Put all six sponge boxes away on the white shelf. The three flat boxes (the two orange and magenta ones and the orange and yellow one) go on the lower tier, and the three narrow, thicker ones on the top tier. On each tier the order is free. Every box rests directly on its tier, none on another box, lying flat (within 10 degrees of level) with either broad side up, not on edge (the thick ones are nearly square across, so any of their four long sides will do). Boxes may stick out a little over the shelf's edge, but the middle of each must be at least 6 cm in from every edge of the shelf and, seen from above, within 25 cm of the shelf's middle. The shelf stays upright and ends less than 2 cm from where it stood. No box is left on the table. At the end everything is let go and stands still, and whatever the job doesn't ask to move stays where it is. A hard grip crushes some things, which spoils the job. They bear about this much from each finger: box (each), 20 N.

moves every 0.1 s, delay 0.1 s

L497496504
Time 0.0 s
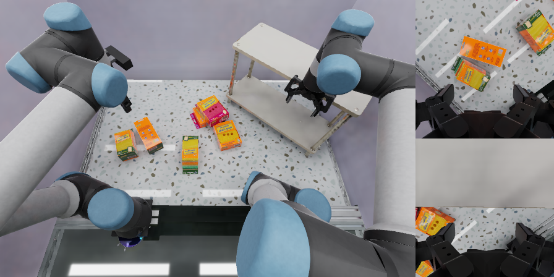C561 R581641356500600497576497435085 L427637357501600500575499434085

L489485516
L475472533
L460462548
L445459556
L432460558
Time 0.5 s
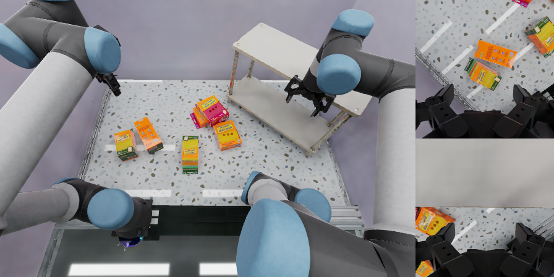C561 R581640356500600497576498435085 L419628367502600501575500434085

L423466554
L422474544
L433483532
L454491519
L479497508
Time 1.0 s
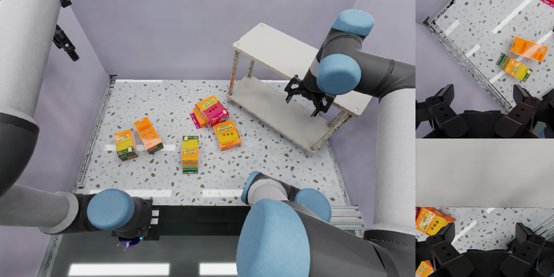C561 R581640356500600497576498435085 L385613390501600501575500434085

L495501501
L500502499
L500502499
L500502499
L501502499
L500502499
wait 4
R495503502500498500500
R480512506499492500500
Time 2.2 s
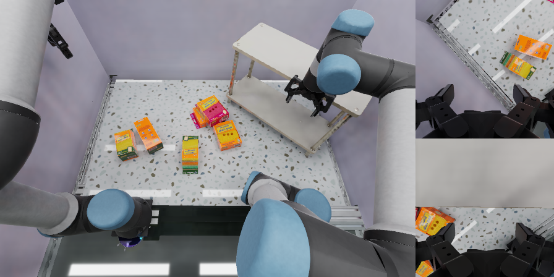C561 R581641356500600497576498435085 L381612391501600501575499434085

R459524510497483500500
R440535510496476500500
R427542505496472500500
R422544496496470500500
R425542488496472499500
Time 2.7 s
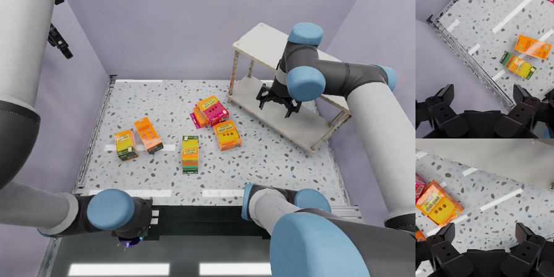C561 R559653359502600493592495461085 L381612391501600500575499434085

R439535484496477499500
R460524487497485499500
R483512493498493499500
R496504498
hold
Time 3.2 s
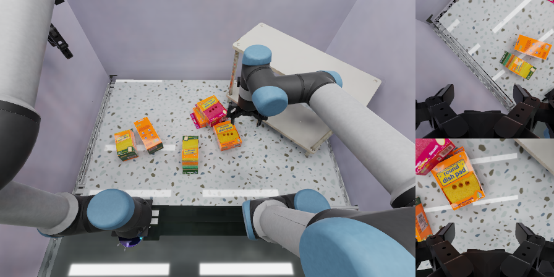C561 R538665355506599490599493487085 L381612391501600500575499434085

hold
hold
R493503500501499500500
R474511502502498501500
R447521503503496501500
R422531499504494502500
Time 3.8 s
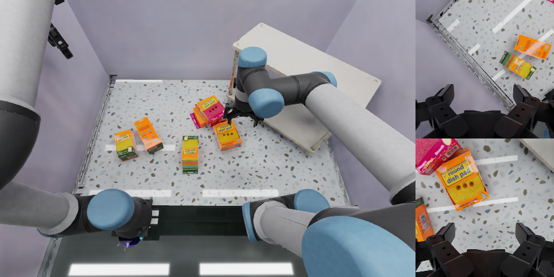C561 R532667355506599491599494489085 L381612391501600500575499434085

R406537489505493502500
R401541476505493503500
R407540467504493504500
R424534465503494504500
R450522473502496503500
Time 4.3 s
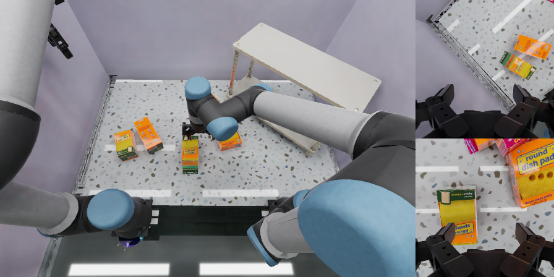C561 R492684347502600499600498500085 L381612391501600500575499434085

R478510487
R494502497
hold
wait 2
R498511501
R497536502
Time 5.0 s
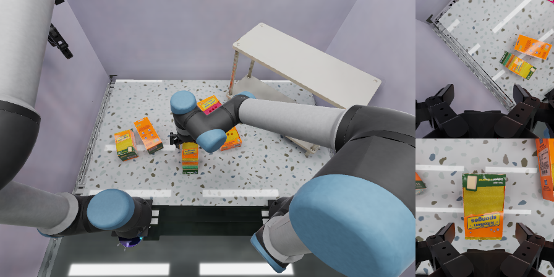C561 R483688342500600500600500503085 L381612391501600500575499434085

R497559501
R499555499
R500530498
R501508499
hold
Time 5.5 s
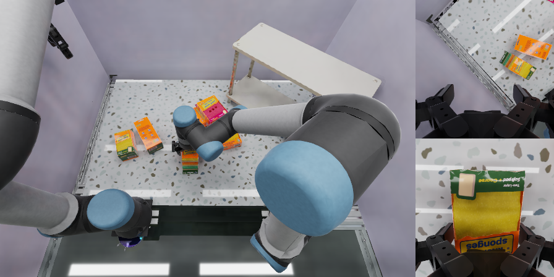C561 R482706342500600500600500503085 L381612391501600500575499434085

hold
hold
R500500499500501500479
R500500499500501500479
R500500499500501500479
R500499500500500500494
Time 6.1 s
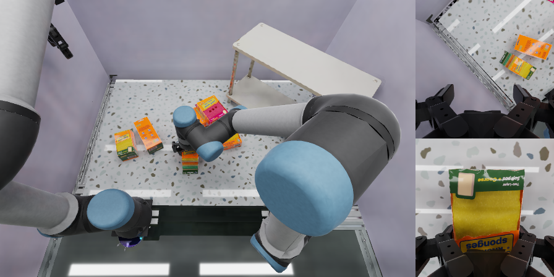C561 R482706342500600500600500502067 L381612391501600500575499434085

R500495500
R500490500
R500485500
R499482501
R499481501
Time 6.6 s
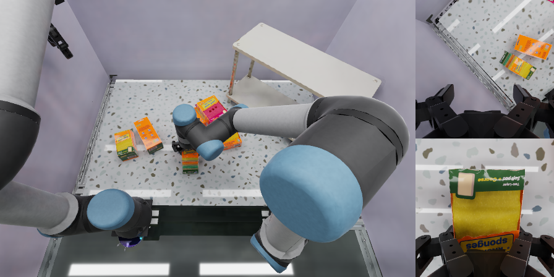C561 R483703342500600500600500502064 L381612391501600500575499434085

R499481502
R499481501
R499487501
R499493501
R499498501
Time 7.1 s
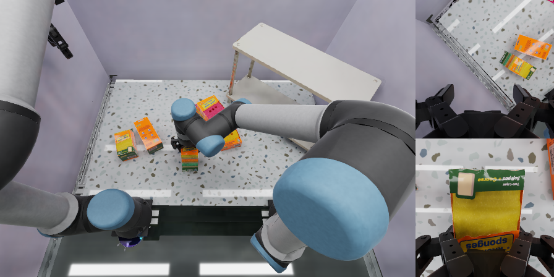C561 R483697342500600500600500502064 L381612391501600500575499434085

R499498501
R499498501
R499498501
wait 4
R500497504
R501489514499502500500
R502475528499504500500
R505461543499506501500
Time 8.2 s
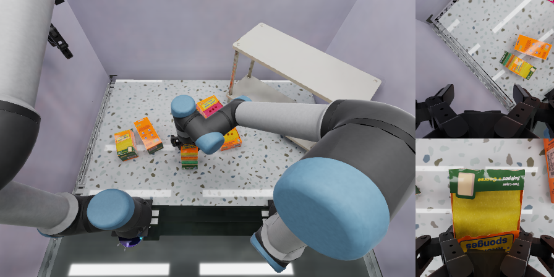C561 R483694345500600500600500500064 L381612391501600500575499434085

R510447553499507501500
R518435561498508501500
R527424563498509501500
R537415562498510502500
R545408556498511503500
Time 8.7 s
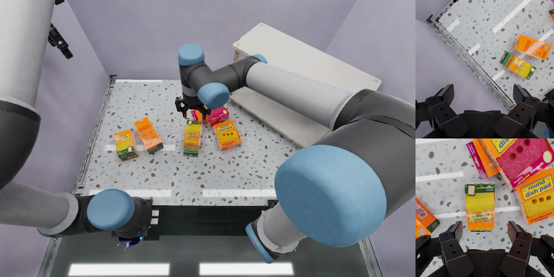C561 R488670367499600497599501489064 L381612391501600500575499434085

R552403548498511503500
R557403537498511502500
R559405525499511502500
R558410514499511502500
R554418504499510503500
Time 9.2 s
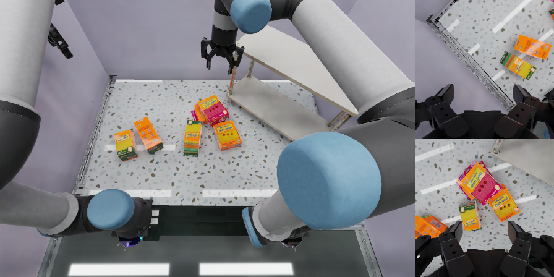C561 R514623388494600495595504469064 L381612391501600500575499434085

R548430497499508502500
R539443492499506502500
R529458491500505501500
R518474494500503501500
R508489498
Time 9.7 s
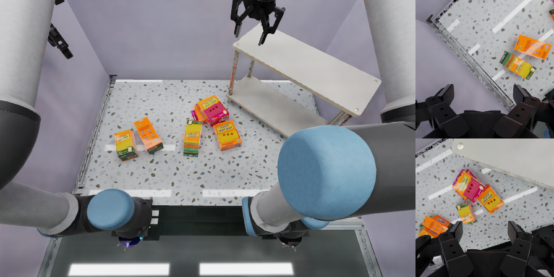C561 R532595386490599495591507458064 L381612391501600500575499434085

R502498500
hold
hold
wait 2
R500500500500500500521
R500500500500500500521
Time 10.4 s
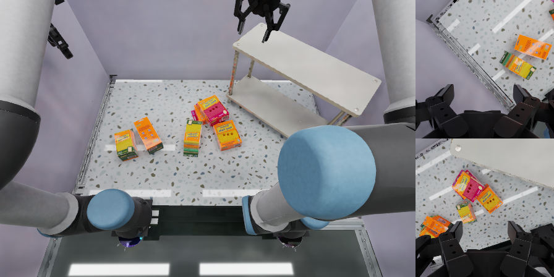C561 R533593386490599495590507458064 L381612391501600500575499434085

R500500500500500500520
R500500500500500500509
R500500500
R500500500
R498504502
R491516507500498500500
R480533512500496499500
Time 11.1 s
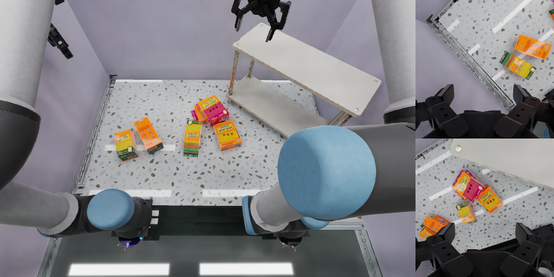C561 R533594386490599495590507458085 L381612391501600500575499434085

R468553515500494498500
R458569514500494497500
R450583510501493497500
R445593501501492497500
R442600490501491497500
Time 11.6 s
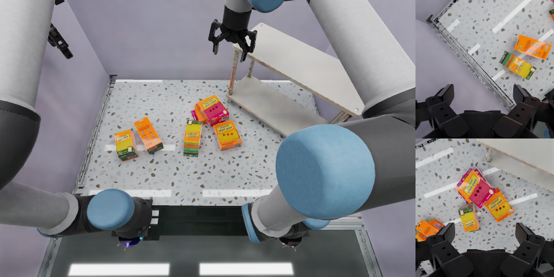C561 R516621391494600496594505467085 L381612391501600500575499434085

R443603478501491497500
R446602468502491497500
R453597459502491497500
R461587454502492498500
R470576452501493498500
